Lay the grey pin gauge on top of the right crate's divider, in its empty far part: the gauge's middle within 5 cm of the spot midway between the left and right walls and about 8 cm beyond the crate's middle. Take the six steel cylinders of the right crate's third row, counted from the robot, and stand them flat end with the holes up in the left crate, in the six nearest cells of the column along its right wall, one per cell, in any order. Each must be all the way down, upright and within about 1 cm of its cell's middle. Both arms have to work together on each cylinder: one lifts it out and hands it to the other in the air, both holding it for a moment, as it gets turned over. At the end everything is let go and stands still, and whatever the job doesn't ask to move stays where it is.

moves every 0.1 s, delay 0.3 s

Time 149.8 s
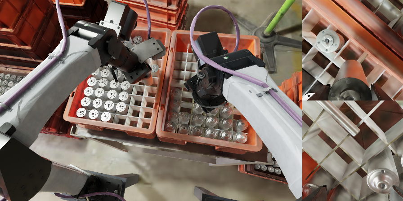C569 R525640303494598517555517418054 L484630322533592520550501414034

R506510479490499495500 L508487509504501495490
R506510479490499495500 L508487509504501495490
R506510480490499495500 L508487509504501495490
R506510479489499495500 L508487509504501495490
R506510479489499495500 L509487509504501495490
R506510479490499495500 L508488508504501495490
R506510480490499496500 L506491506503500496490
R506510480490499496500 L504494503502500497490
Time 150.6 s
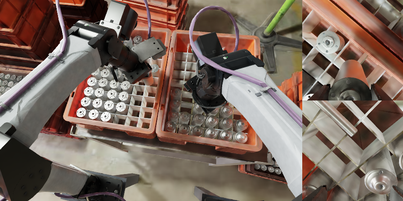C569 R525641302494599516555516418054 L485629323533592520550501414034

R506510479490499495500 L504495502
R506510479490500495500 L504495502
R506510479489500496500 L503495502
R506510479489500496500 L503495503
